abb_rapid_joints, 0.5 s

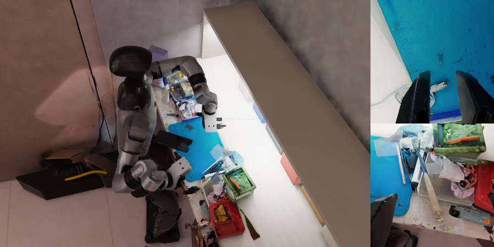R joints 14 -38 -65 -49 10 77 84, 172 -273 153, 74 32 -59, 39 -92 0, 81. L joints -103 30 -94 4 -51 65 -44, 272 31 43, -2 1 -100, -100 6 2, 21. Camera 101 -850 1196, 5 62 -78, 100 -8 0
T_ROB_R: MoveAbsJ [13.7,-38.3,-65.3,-49.1,9.9,77.1,84.2], vmax, fine, tool0;
T_ROB_R: g_MoveTo 81.4;
T_ROB_L: MoveAbsJ [-102.5,29.8,-94.4,4.3,-51.4,64.9,-43.9], vmax, fine, tool0;
T_ROB_L: g_MoveTo 21.2;

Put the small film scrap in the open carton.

T_ROB_L: MoveAbsJ [-99.0,28.4,-95.3,6.2,-50.3,63.2,-41.5], vmax, fine, tool0;
T_ROB_L: g_MoveTo 21.6;
